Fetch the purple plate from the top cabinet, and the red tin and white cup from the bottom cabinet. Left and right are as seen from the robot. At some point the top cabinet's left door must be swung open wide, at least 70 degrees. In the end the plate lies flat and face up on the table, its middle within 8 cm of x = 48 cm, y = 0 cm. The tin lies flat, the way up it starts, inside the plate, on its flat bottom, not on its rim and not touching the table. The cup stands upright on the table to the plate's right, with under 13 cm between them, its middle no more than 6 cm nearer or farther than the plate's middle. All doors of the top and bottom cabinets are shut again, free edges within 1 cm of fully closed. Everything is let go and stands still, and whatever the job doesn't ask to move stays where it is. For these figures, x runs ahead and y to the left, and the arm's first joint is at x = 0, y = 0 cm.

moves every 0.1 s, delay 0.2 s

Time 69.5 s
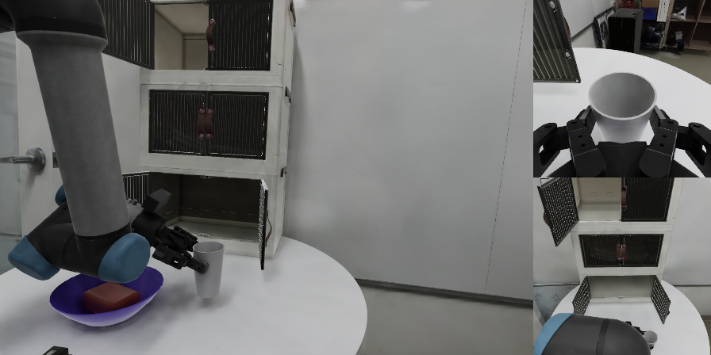C506 R471563386588547505506499400060

R499520493
R500512498
R500507498
R500502498
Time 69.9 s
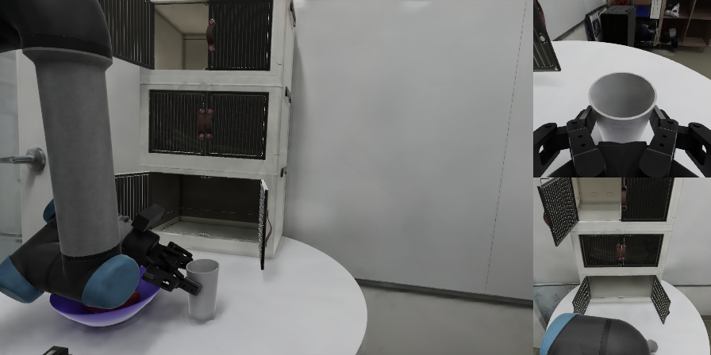C506 R471569383588548504504500400060

R500502499
R500502499
R500502499
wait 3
R500500500500500500525
R500499500500500500525
R497495500500500500525
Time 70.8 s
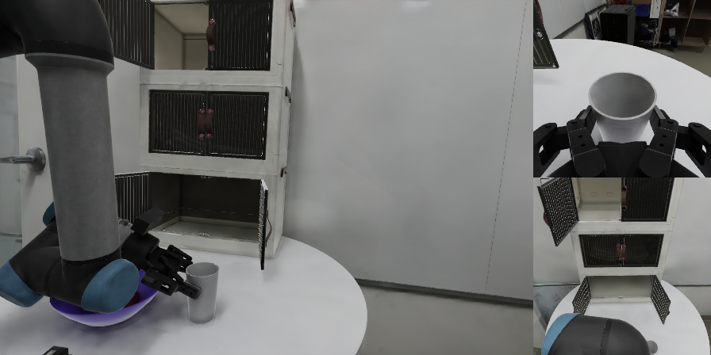C506 R470569383588548504504500400060

R493491500500500500520
R484478500500499502508
R476467500
R480457505500492503500
